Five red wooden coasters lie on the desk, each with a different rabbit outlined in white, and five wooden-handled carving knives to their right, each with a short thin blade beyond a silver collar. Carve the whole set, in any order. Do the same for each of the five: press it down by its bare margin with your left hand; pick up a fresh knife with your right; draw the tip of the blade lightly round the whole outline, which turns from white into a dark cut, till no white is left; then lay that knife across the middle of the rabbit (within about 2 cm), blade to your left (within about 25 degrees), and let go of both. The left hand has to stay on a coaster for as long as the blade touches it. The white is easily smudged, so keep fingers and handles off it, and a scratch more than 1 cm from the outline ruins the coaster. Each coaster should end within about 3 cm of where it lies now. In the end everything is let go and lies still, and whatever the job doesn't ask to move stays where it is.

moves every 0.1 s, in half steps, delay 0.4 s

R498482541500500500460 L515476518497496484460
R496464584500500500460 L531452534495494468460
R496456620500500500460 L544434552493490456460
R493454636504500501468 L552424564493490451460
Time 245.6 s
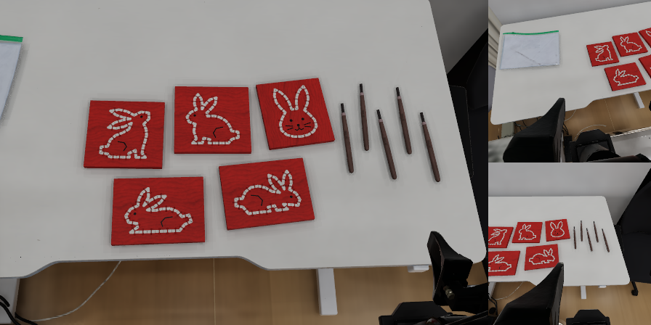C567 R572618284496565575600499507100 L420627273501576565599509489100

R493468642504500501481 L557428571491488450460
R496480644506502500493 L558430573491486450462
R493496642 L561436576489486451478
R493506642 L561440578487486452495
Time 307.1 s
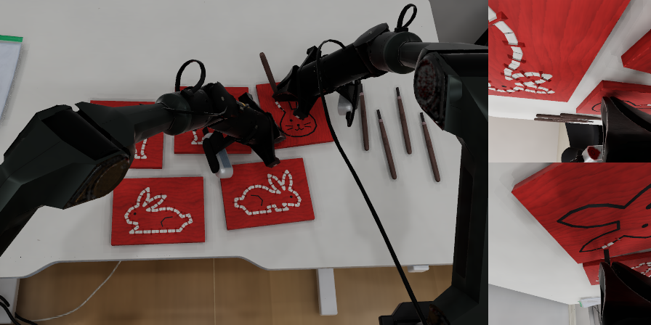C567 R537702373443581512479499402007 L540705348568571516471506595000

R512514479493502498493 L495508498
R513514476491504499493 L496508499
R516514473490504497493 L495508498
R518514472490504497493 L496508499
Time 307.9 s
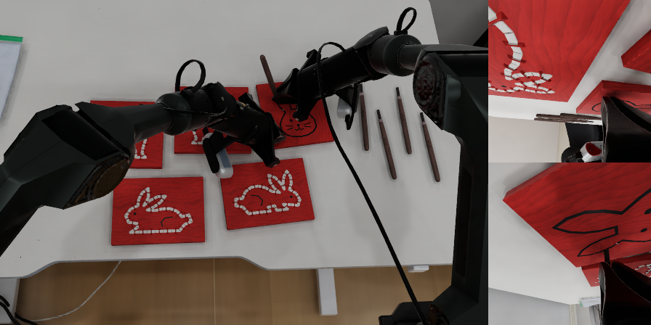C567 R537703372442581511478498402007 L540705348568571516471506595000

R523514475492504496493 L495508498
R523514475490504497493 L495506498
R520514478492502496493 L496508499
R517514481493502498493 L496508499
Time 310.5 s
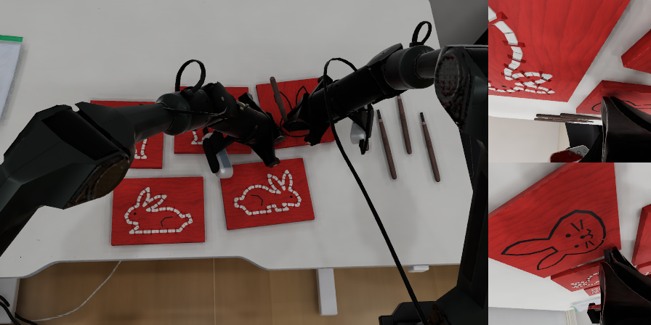C567 R541700357444583502476486404007 L540705348568571516471506595000

L496508499
L495508498
L495508498
L496508499
L496508499
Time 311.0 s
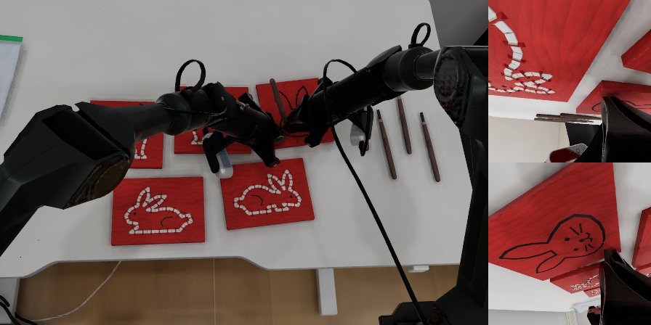C567 R541701356444583502475486404007 L540705348568571516471506595000

L495508498
L495508498
L495508498
L496508499
R501508502498500501493 L496508499
R501516502496498499493 L496506499
R505518502496500499493 L495508498
R507516502496500499493 L495508498
R514510497496502501493 L495508498
R522510496496504499493 L496508499
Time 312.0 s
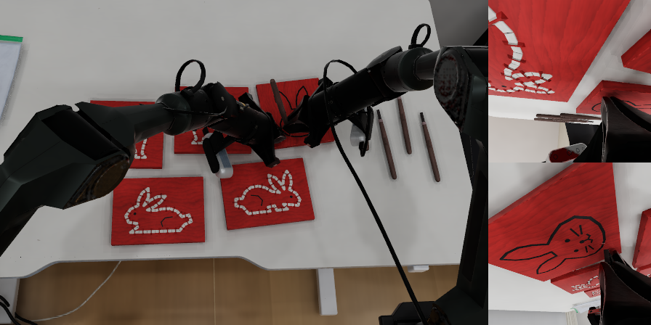C567 R542702356444583502475486404007 L540705348568571516471506595000

R524510496496506499493 L496508499
R523510492495506498493 L496508499
R516510492495504498493 L495508498
R512510492 L495508498
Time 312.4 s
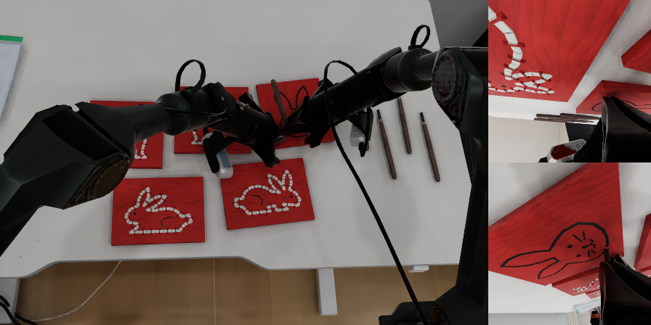C567 R542703357444583501474484405007 L540705348568571516471506595000

R510508492 L496508499
R507508491 L495508498
R504492492499498498493 L495506498
R500476494502496499493 L495508498
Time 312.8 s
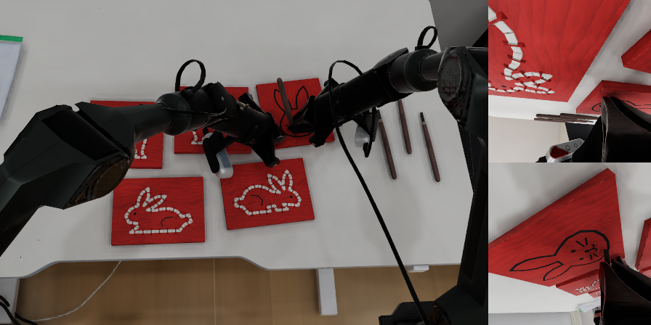C567 R544703357444583502472484405007 L540705348568571516471506595000

R488466519510494499493 L495508498
R476456553520494502493 L496508499
R468454573524494502493 L495508498
R465454576526494501493 L495508498
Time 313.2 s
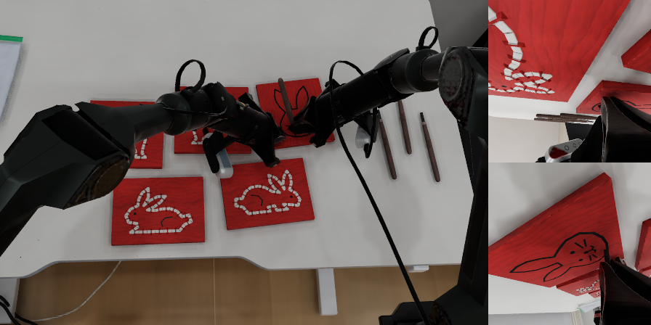C567 R545703356444583502472483406007 L540705348568571516471506595000

R466458567522494503493 L495508498
R474468547516496503493 L496508499
R478470540514496504493 L496508499
R478472535511496502493 L495508498
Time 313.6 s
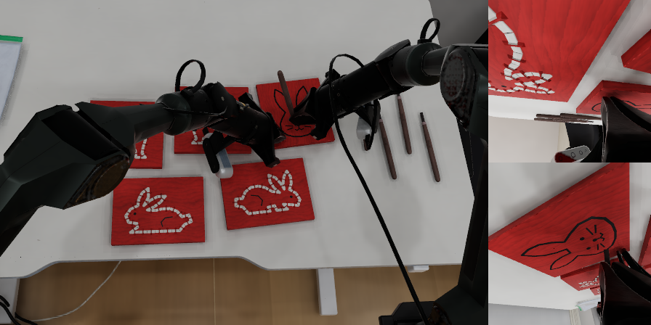C567 R544699361444583506474489404007 L540705348568571516471506595000

R477474536511496502493 L496508499
R476474534511496502493 L496508499
R478478527510496503493 L496506499
R481482524510496503493 L495508498
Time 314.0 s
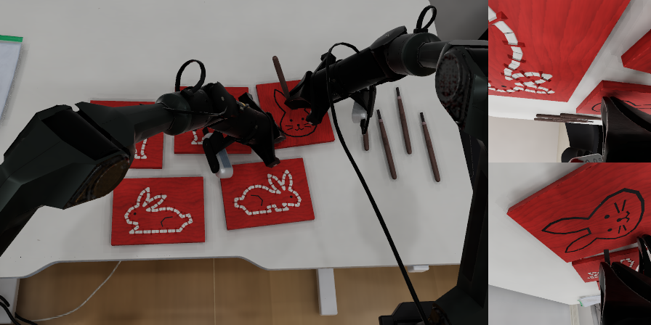C567 R542696368444582511476496403007 L540705348568571516471506595000

R481482526510496503493 L495508498
R480482526507496502493 L496508499
R480484522507496502493 L495508498
R481486513505496502493 L496506499
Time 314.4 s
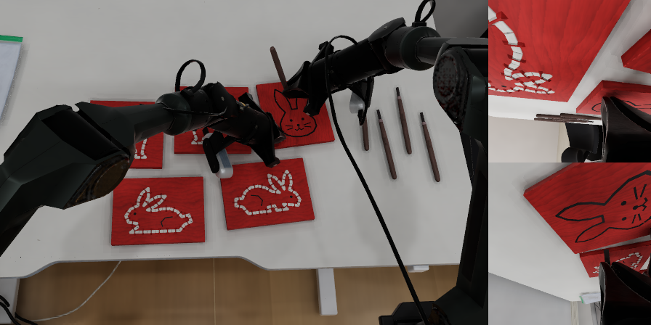C567 R540694372444582514476500403007 L540705348568571516471506595000

R483490506 L495508498
R485490505 L496508499
R485490505 L496508499
R485490505 L495508498
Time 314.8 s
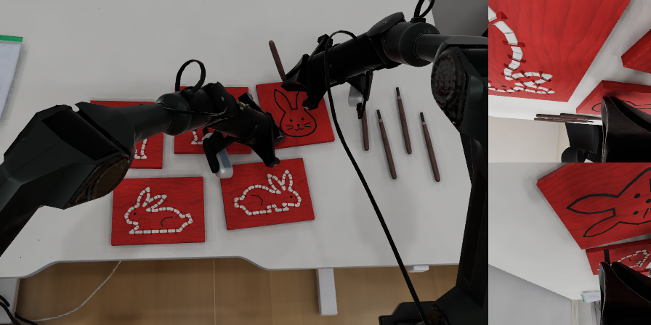C567 R540693374444581516477503403007 L540705348568571516471506595000

R487492505 L495508498
R491492503 L495508498
R494494502 L495508498
R496496501 L496508499
L496508499
L495508498
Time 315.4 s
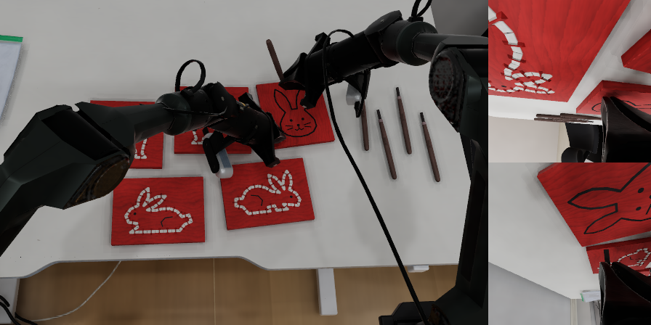C567 R538692375443581516478504403007 L540705348568571516471506595000

L495508498
L496508499
R496486501508490499493 L495508498
R492470503515478499493 L495506498
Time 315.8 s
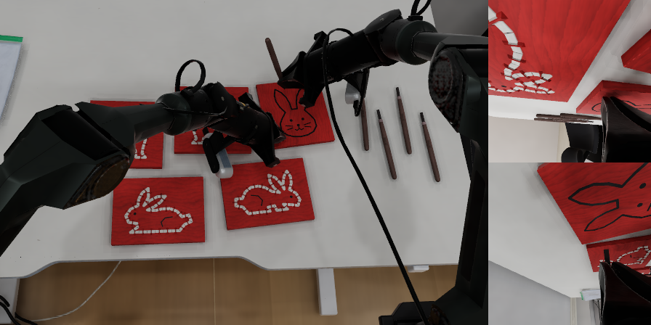C567 R538692375443580516478503402007 L540705348568571516471506595000

R492472501521466499493 L495508498
R492474501525460498493 L495508498
R496482501528456494493 L495508498
R498488501528456494493 L496508499
R497490499528456494493 L495508498
R499492498528456494493 L496508499
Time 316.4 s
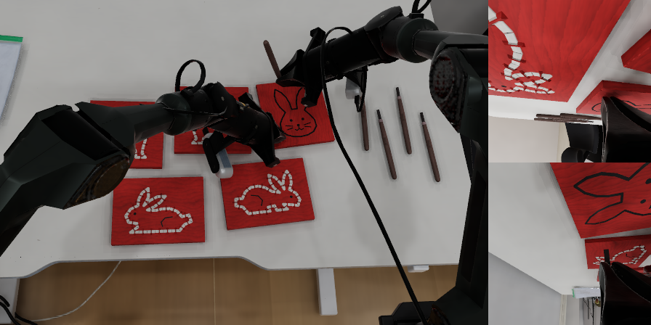C567 R536690375441579514490510401007 L540705348568571516471506595000

R499496496527456493493 L496506499
R501498496525456493493 L495508498
R501500496525454493493 L495508498
R500502494526454495493 L495508498
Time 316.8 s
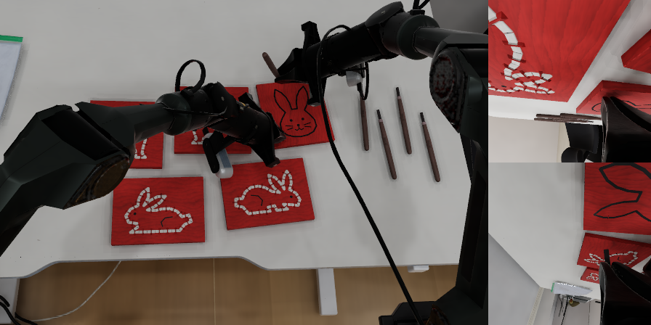C567 R535688375439578511513524404007 L540705348568571516471506595000

R499506492526454495493 L495508498
R501506491526456495493 L495508498
R502506493526456495493 L495508498
R502504493526456495493 L496508499
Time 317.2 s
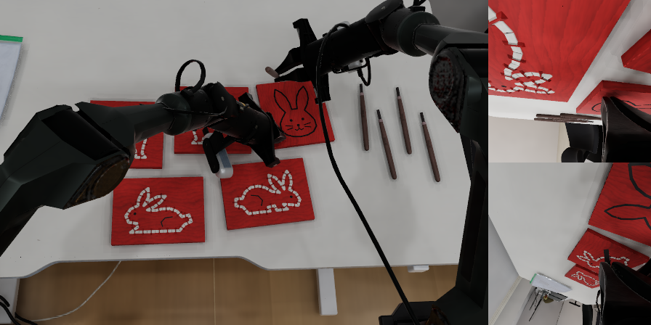C567 R533686375438578508536537414007 L540705348568571516471506595000

R500504494526456495493 L495508498
R502504493526456495493 L495508498
R502506493526454495493 L496508499
R502506493526454495493 L495508498
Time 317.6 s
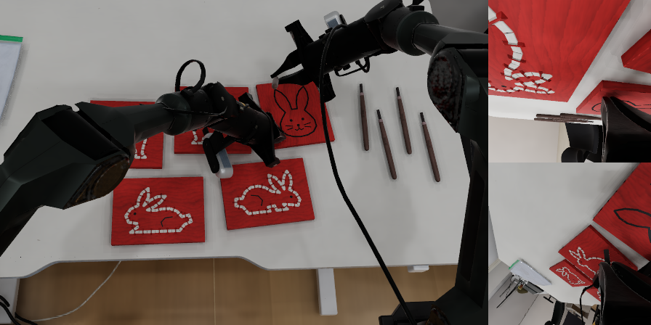C567 R532686374437578504555548431007 L540705348568571516471506595000

R502506493526454495493 L495508498
R502506493527456497493 L496508499
R502506493527456497493 L495508498
R502506493527456497493 L495508498
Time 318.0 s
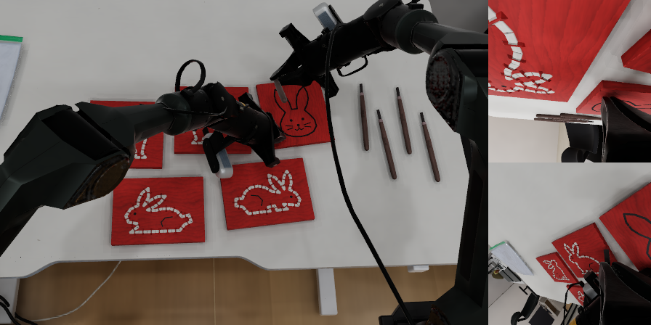C567 R531686373438578500569555453007 L540705348568571516471506595000

R502504493527456497493 L496508499
R502504493525454500493 L495508498
R502504493525454500493 L495508498
R502504493525454500493 L495508498
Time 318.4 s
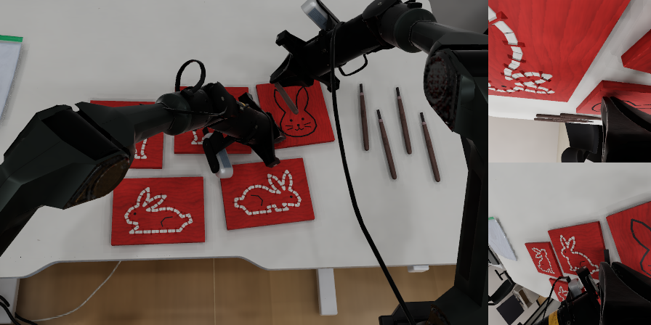C567 R531686372438579497577560479007 L540705348568571516471506595000

R504506494527456499493 L495508498
R504506494527456499493 L495508498
R504506494527456499493 L495508498
R504504492527456499493 L496508499
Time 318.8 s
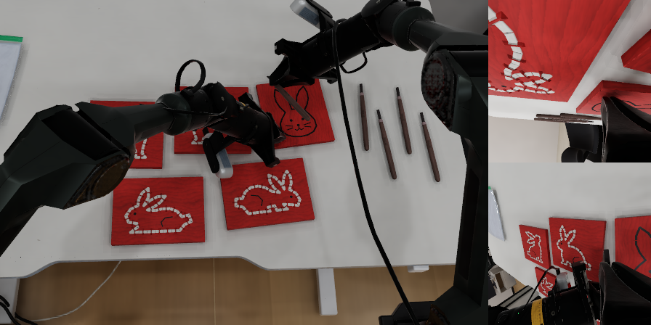C567 R530685371439579493579562507007 L540705348568571516471506595000

R504504492525456500493 L495508498
R504504492526456501493 L495508498
R502504493526456501493 L495508498
R504506492526454501493 L495508498
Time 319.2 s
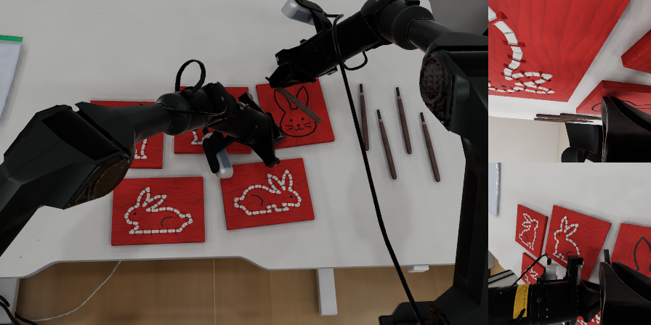C567 R530685370440579491573559534007 L540705348568571516471506595000

R504506494526456501493 L495508498
R504506492526456501493 L495508498
R504504492527456503493 L495508498
R504504492527454503493 L495508498
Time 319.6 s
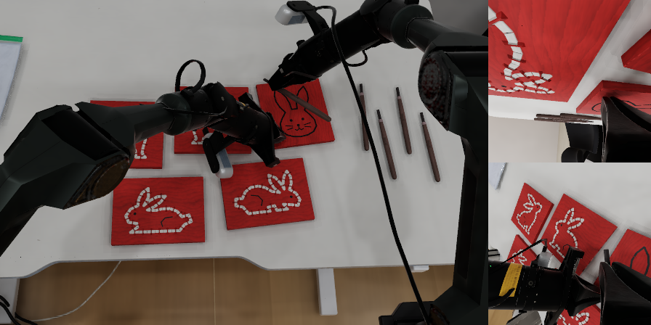C567 R530685368441580488561554558007 L540705348568571516471506595000

R504504492527454503493 L496508499
R504504494527456503493 L495508498
R504506492527456503493 L495508498
R504508492527456503493 L495508498
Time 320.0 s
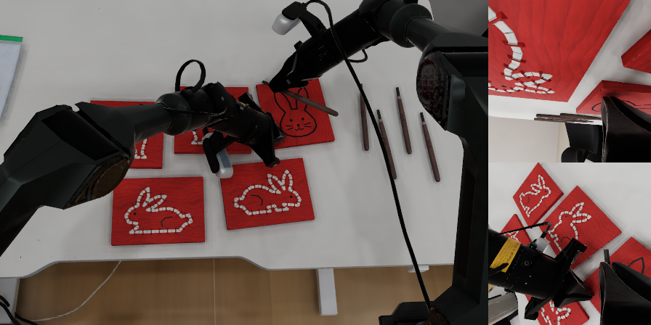C567 R530685367442580486544545578007 L540705348568571516471506595000

R506522492527456503493 L496508499
R507536491524456502493 L495508498
R507548491520460502493 L495508498
R507552491515466501493 L496508499
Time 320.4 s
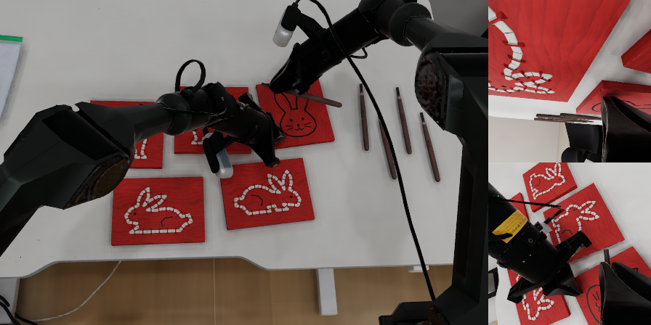C567 R530685366443581485522533592007 L540705348568571516471506595000

R506548498511480500493 L495508498
R504542505506490498493 L495508498
R505530507504496499493 L495508498
R503520509 L495508498
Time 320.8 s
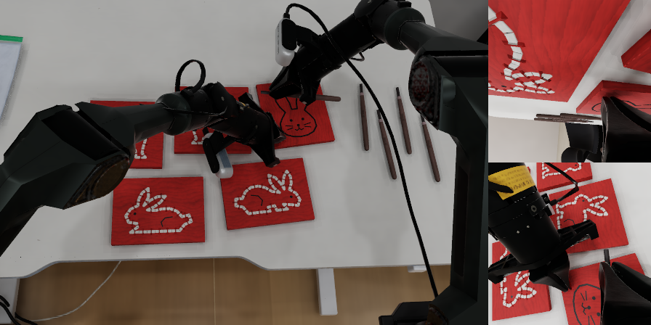C567 R531691365444581482500521598007 L540705348568571516471506595000

R504522505 L496508499
R506526504 L495508498
R505528502 L495506498
R505524502 L495508498
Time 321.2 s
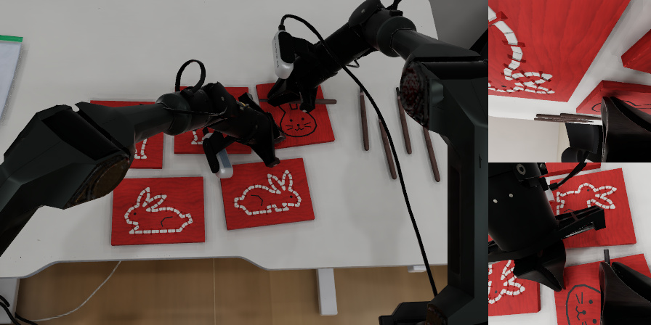C567 R531697365445581481494518598007 L540705348568571516471506595000

R504522505 L495508498
R504520505 L495508498
R504520505 L495508498
R504520505 L495508498
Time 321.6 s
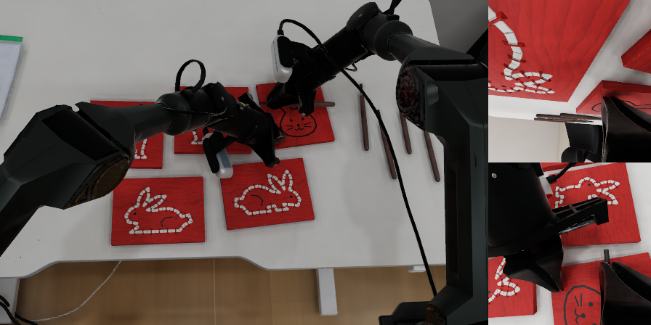C567 R531700365445581480493519598007 L540705348568571516471506595000

R502518506 L495508498
R503512508 L495508498
R503508508 L496508499
R502504506 L495508498
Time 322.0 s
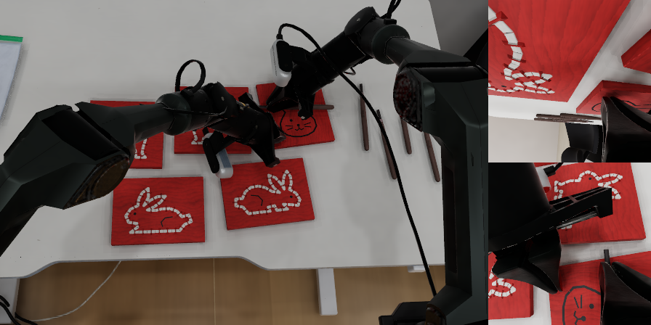C567 R532703364445581480492518598007 L540705348568571516471506595000

R502504506 L495508498
R502504506 L495508498
R502504506 L495508498
R503504503 L495508498
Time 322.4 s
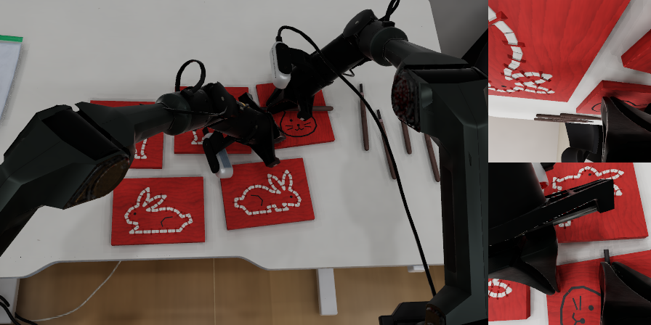C567 R532704365446582481492518598007 L540705348568571516471506595000

L495508498
L495508498
L495508498
L495508498
L495508498
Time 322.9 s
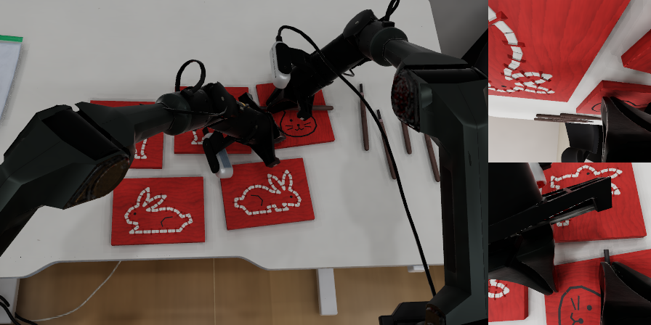C567 R532704365446582481493517598007 L540705348568571516471506595000

L495508498
R499500498499500498517 L495508498
R499500498499500498517 L495508498
R499500498499500498513 L495508498
L495508498
L495508498
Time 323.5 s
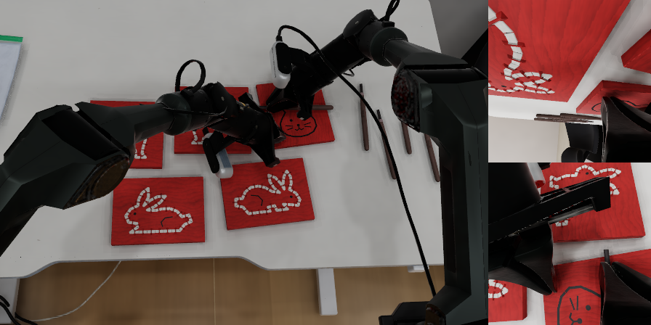C567 R532704365446582482493517598009 L540705348568571516471506595000

L495508498
L496506499
R502496499 L495500498
R503494501 L495494498
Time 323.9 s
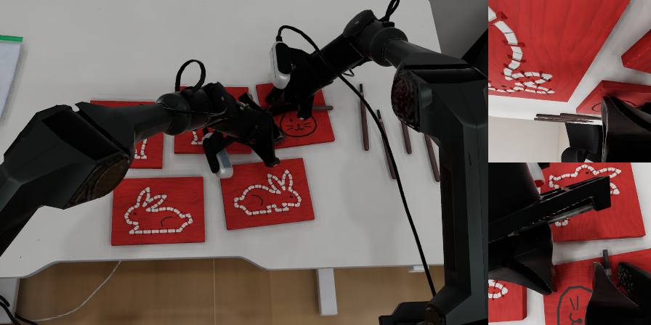C567 R532705365446582482493517598023 L540705348568571516471506595000

R501474502500500500512 L495474498
R501454504503500501512 L495454498
R499414504505500502506 L501414496501508497500
R499384504505498502500 L510374499504514492500
R515396507502510493500 L513370495507528491500
R532424508498522484500 L511382488510540492500
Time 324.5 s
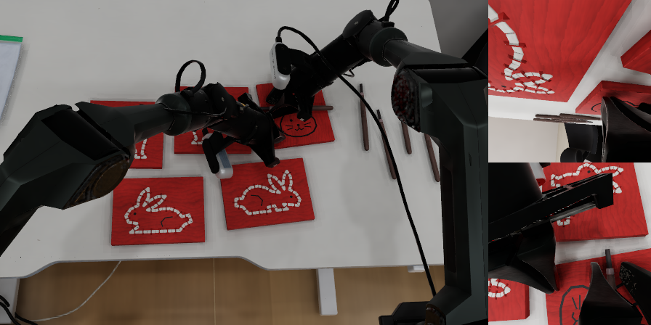C567 R532704365446582482493518598031 L539705348567572517470506595000

R547464507493532475500 L498416477509548497500
R556490510494538472500 L489440470508552499500
R560502515496540472500 L484448467506554500500
R564502518497542473500 L483448470508554499500
